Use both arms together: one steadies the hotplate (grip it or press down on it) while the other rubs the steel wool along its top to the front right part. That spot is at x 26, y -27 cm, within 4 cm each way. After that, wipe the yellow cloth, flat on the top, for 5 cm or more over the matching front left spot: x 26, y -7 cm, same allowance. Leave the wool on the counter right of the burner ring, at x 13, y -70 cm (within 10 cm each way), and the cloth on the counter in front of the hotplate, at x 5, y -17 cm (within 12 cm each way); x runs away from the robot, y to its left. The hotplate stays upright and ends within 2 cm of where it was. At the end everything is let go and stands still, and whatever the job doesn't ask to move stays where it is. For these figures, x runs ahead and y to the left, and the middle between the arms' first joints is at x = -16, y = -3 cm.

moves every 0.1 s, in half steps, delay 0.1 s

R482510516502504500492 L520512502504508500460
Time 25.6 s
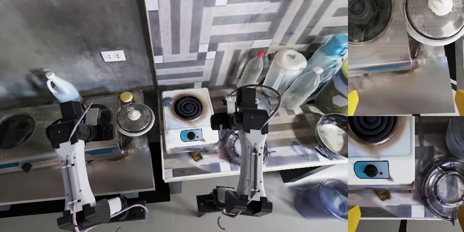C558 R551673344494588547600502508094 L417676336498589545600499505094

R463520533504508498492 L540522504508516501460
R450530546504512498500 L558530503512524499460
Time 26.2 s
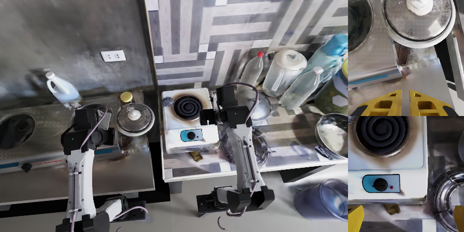C558 R539679353495586551600502506087 L428683337505586552600500490003

R453534548504526498500 L570530500514530497500
R453536552504526498500 L570532500514530497500
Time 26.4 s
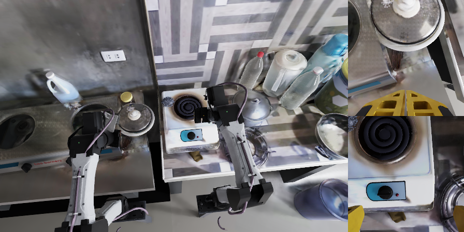C558 R534681358497585552600501503087 L433687338509584554598501483000

R453536552506526497500 L572532501514530497500
R453534552506524497500 L570532498514530497500
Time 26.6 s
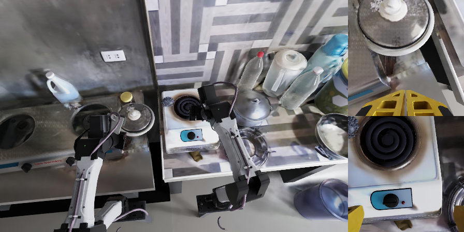C558 R529684362500585553600501499087 L439690338513581557597502475000

R453534552506524497500 L570532498514530499500
R453530554508524497500 L570532498514530499500
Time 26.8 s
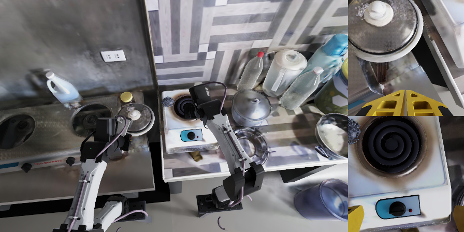C558 R524688366503585553600500495087 L444693339518579559595502468000

R451522556512524497500 L568530498512530499500
R446512559514522499500 L566532498512530499500
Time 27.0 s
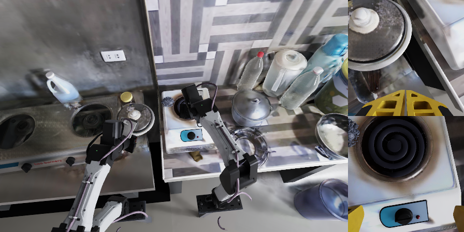C558 R520693370506585552600498491087 L450696339523577560592503461000

R444504563518522500500 L566532498514532499500
R446502565518522500500 L567532496514532499500
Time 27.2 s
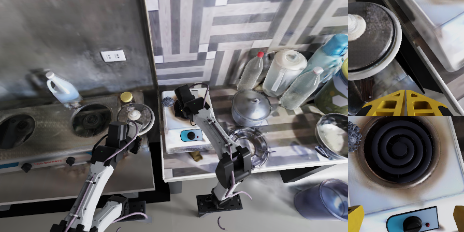C558 R515696374509585553599498487087 L455699340527574561589505455000

R446506563516522499500 L569532494514532501500
R444506565516522501500 L571534494516532501500
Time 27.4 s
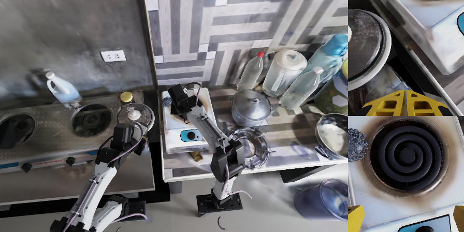C558 R510699378512584554599497483087 L460702341532572562585506448000

R442506563518520502500 L569536496514532501500
R440508563518518502500 L568546498512530503500
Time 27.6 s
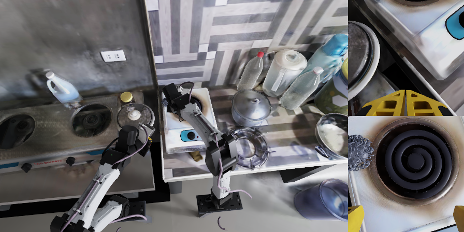C558 R505702383514583554598497480087 L466704341537568563581509442000

R440512561516518499500 L570552502510530503500
R442514561516516501500 L572558501508528503500
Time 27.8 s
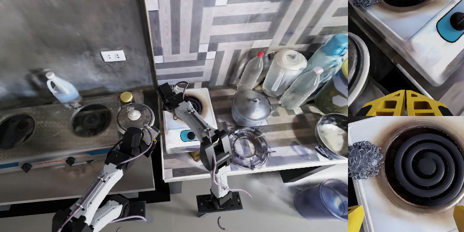C558 R502704386516582555597497477087 L470707341541566563578511438000

R447516553512514501500 L562556502506522503500
R456512542510512499500 L552550501504518502500
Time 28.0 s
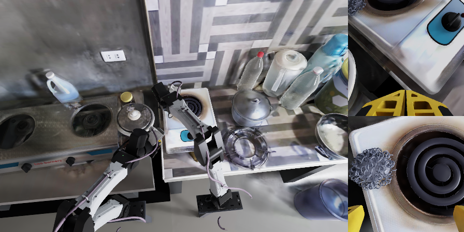C558 R495707392517581557597497474087 L477712343546564562573513432000

R463506537510510499500 L540544504502512504500
R469502529510508501500 L532536503502510504500
